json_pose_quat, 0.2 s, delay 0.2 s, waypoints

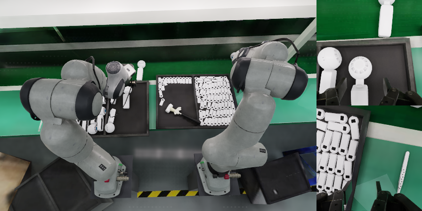R 506 -554 95, 0 1 -100, 20 -98 -1, 46. L 501 210 119, 33 -2 -94, -3 -100 1, 68. Camera -168 2 1109, 47 1 -89, -2 -100 -2
{"right": {"position": [0.506, -0.554, 0.095], "rotation": [0.003, -0.995, -0.099, -0.001], "gripper": 0.046}, "left": {"position": [0.501, 0.210, 0.119], "rotation": [0.008, 0.986, -0.013, 0.168], "gripper": 0.068}}

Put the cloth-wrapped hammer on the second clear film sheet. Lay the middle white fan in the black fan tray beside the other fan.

{"right": {"position": [0.437, -0.433, 0.104], "rotation": [0.003, -0.975, -0.221, -0.001]}, "left": {"position": [0.585, 0.176, 0.113], "rotation": [0.001, 0.988, -0.010, 0.156]}}
